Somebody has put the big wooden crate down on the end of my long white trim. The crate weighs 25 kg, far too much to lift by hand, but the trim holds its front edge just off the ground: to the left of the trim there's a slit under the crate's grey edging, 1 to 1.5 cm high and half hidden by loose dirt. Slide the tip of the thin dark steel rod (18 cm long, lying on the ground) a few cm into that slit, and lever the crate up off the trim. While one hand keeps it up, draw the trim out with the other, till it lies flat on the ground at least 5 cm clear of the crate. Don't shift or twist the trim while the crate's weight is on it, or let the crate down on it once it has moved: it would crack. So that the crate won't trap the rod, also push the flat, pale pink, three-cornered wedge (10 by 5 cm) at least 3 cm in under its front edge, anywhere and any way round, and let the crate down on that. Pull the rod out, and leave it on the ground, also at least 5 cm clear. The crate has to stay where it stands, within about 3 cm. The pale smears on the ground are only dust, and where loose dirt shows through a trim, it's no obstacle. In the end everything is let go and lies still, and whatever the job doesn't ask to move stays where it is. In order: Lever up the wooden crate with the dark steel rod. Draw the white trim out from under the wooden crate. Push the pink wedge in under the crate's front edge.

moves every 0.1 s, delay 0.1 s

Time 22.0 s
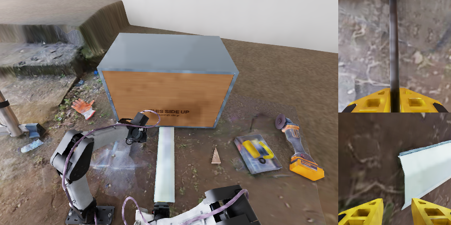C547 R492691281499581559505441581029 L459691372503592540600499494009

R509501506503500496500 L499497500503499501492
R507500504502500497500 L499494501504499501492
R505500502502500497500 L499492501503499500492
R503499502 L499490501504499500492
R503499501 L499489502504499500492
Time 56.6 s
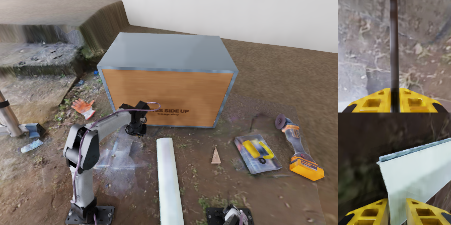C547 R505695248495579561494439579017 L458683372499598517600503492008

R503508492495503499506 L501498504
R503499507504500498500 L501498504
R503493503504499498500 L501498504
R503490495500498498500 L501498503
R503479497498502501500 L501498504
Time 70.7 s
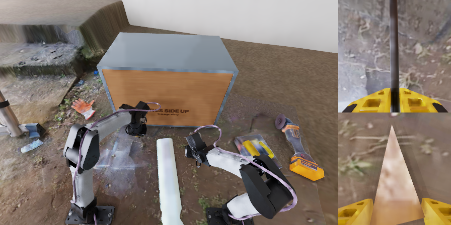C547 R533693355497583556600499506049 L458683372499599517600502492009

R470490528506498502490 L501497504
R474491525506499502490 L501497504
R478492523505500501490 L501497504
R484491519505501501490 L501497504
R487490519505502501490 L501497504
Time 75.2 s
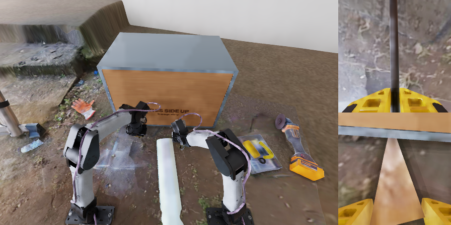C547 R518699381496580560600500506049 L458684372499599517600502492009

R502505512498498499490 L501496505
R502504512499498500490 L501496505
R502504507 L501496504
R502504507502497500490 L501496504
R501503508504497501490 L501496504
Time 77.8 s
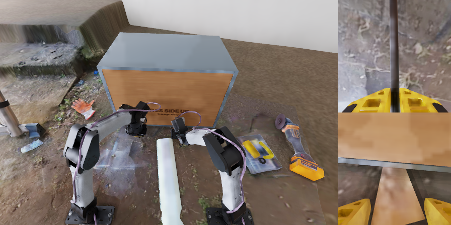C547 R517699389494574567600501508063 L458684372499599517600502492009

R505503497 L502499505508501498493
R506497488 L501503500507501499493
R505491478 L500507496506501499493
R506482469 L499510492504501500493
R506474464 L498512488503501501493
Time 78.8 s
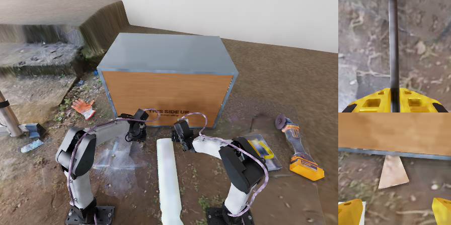C547 R520681375493569572600502508072 L458691370503596528600499494009

R525466458496500497500 L486535460490502508493
R526467457495500497500 L485541454487502509493
R527469456495500496500 L482546449485502510493
R522484467494500496500 L480551443482502510493
R515498477494500496500 L478556438479502512493
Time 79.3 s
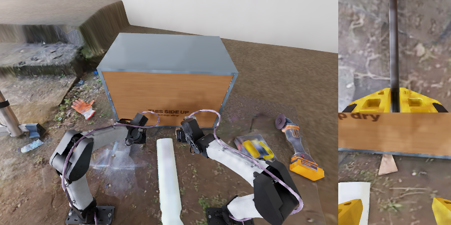C547 R526664363492568573600502509072 L458692369504593537600498495009

R509508487494500496500 L476559435478503513493
R506508491496500497500 L474562432476503514493
R504505494 L472564430475504515493
R504504495 L470567428474504516493
R504504495 L468570426473504517493
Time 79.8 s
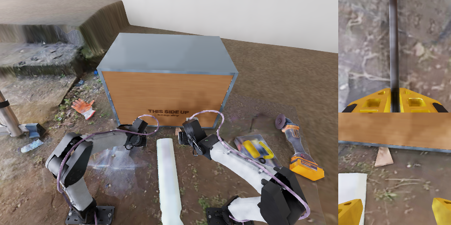C547 R528664360494571571600500509072 L459694368505589546600497496009

R504503496 L466572423472504517493
R503504495 L462573415471504519493
R504503496 L459573406471504520493
R504504495 L457570401470504520493
R504504495 L455567400468504520493
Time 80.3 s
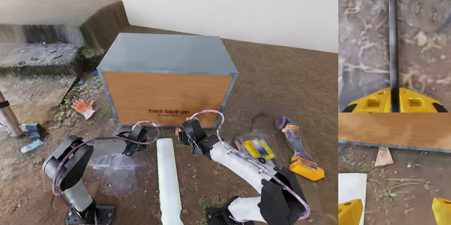C547 R528664360494571571600500509072 L459698364505585552600497495009

R504504495 L453564403468503520493
R504504495 L451563403467503521493
R504504495 L449563403467503522493
R503503496 L448563403467503522493
R503503496 L446562403468503523493
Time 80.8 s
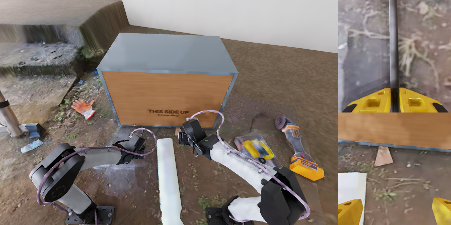C547 R528664360494571570600500509072 L457698354506584554600497494009

R502501497 L445562403468503524493
R502500498 L443563404468503525493
R502500498 L441563406469503526493
R502500498 L439563407469503526493
R501500498 L437564406469503527493
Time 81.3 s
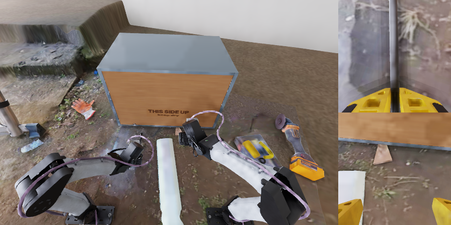C547 R528665359494572570600500509072 L454698344507581558600495494009

R502500498 L435564407470502528493
R501500498 L432564408470502530493
R501500498 L433565415468502531526
R501499499 L433565422467502531526
R501499498 L434565427466503532520
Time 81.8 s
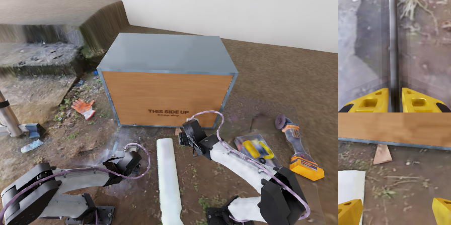C547 R528665359494572569600499509072 L453698337508579561600494494033

R501499498 L436563429466503531500
R501499498 L437562429467503531500
R501499499 L437561429467504531500
R501499499 L444542437470503529500
L451521445473503527500
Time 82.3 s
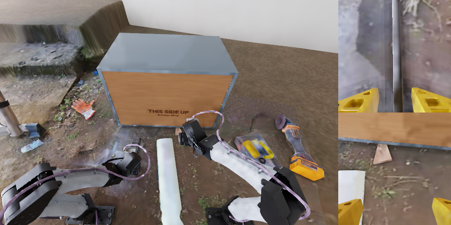C547 R528665359494572569600499509072 L452698337508579561600494495033

L458501452476503525500
L464493458478503524500
L462499456476502526500
L461509454474502528500
L457535451471503531500
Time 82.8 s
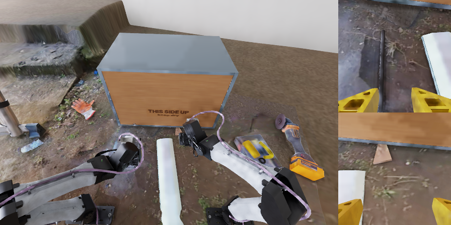C547 R529665359494572570600500509072 L457668341516568571598482495033

L456558451469503533500
L455577450466504535500
L458581452466504534500
L460578454467504533500
L462576455468504532500
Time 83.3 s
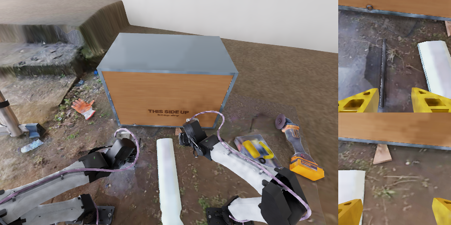C547 R529665359494572570600500509072 L456663340515568571598483496033

L463576456469504531500
L463575456469504531500
L463574457469505531500
L463574457469505531500
L463574457469505531500
L463574456469505531500
L464574456469505531500
L463574457469504531500
L463574457469504531500
L463574457469505531500
L463574457469505531500
L500500500500500500500
hold
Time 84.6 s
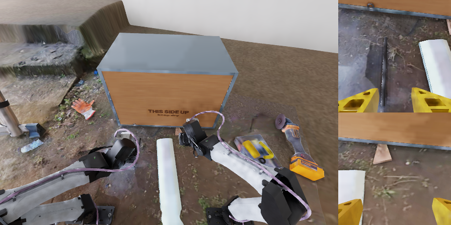C547 R529665359494572570600500509072 L456662340515567572598481496033

L498508497497501503500
L490548487485502516500
L486584481475503526500
L485594478471504530500
L485593477472504529500
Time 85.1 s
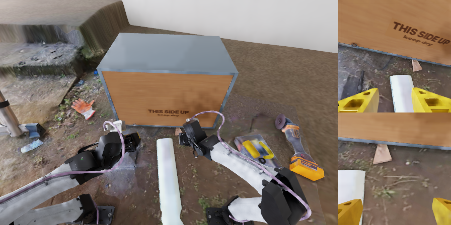C547 R529665359494572570600500509072 L460640345526545585591459493033

L485593477472505529500
L485593477472505529500
L485594477471505530500
L485594477471505530500
L485594477471505530500
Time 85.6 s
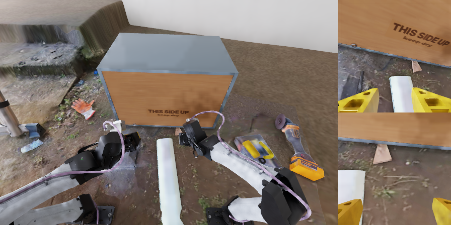C547 R529665359494572570600500509072 L460640345526544586591459493033

L485594477471505530500
L485594477471505530500
L485594477471505530500
L484591476472505529500
L483580475474505526500
L483561477479504521500
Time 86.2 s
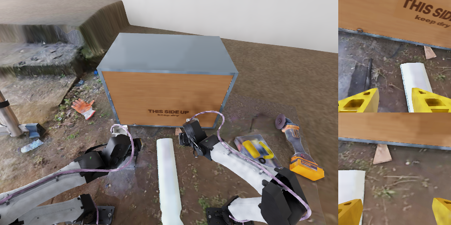C547 R529665359494572570600500509072 L460652345522555581595468495033

done
